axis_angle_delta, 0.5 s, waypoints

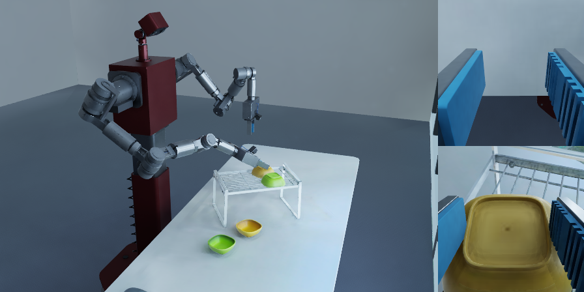R 517 70 201, 57 64 -51, 75 -66 1, 48. L 372 384 241, 0 0 -100, -1 -100 0, 34. Camera 949 -1678 939, -32 88 -34, 94 34 0

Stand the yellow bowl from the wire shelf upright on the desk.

right position: -0.2 -0.2 2.5; rotation: 0.64 0.75 -0.16 8.5; gripper: 0.6
left position: 1.4 -2.8 2.6; rotation: -0.57 -0.67 -0.48 15.4; gripper: 3.2
